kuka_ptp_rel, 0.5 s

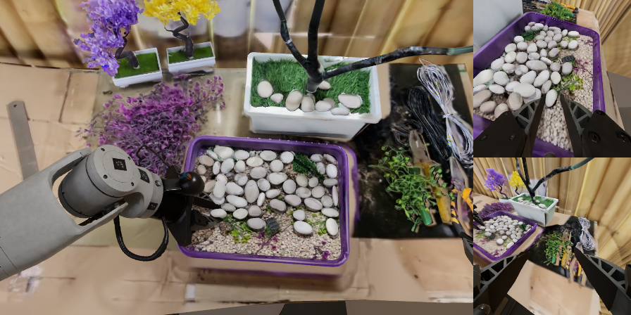R joints -124 -78 153 -120 0 28 82, 255 -409 175, 75 31 -59, 38 -93 0, 82. L joints 58 -40 -26 -105 -31 37 -36, 320 14 42, 2 -63 -77, -97 -21 15, 30. Camera 110 -20 827, 38 -1 -92, -2 -100 0

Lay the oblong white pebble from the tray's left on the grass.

L: PTP_REL {A1 0.40, A2 -0.01, A3 0.03, A4 0.06, A5 0.08, A6 -0.72, A7 0.54}
L: GRIP(12.5)
